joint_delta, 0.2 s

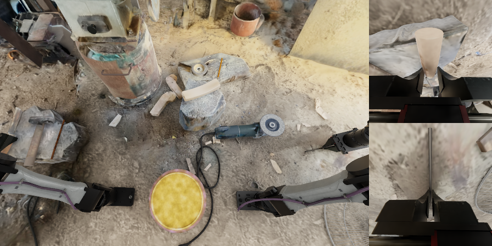R joints -54 115 81 -43 6 22, 226 -626 16, 5 -24 -97, -97 -24 1, 6. L joints 67 129 117 -69 -3 -103, 211 746 75, 1 16 -99, 16 98 16, 36. Camera 66 -3 704, 35 2 -94, 3 -100 -1

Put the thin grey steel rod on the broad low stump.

R503501490511500500494 L511494498512471501518
